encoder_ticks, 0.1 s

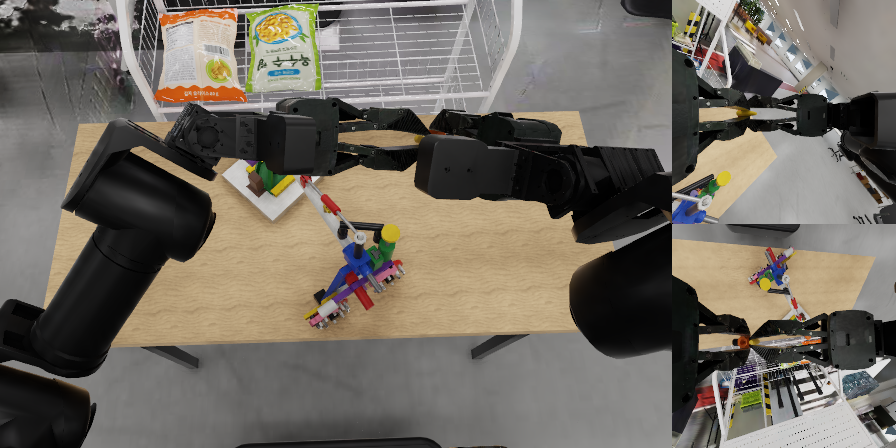R joints -60 -56 55 -147 -3 78 49, 482 -122 321, 62 33 -72, 78 -11 62, 21. L joints -34 24 -32 -110 1 13 -60, 470 -99 340, 14 -93 -33, -79 9 -60, 8. Camera 157 10 846, 38 -2 -92, -3 -100 0
1370,1406,2668,378,2016,2940,2602,21,1659,2321,1678,800,2062,2198,1360,8

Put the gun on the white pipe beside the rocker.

1370,1406,2668,378,2016,2940,2602,0,1659,2321,1678,798,2061,2203,1360,0
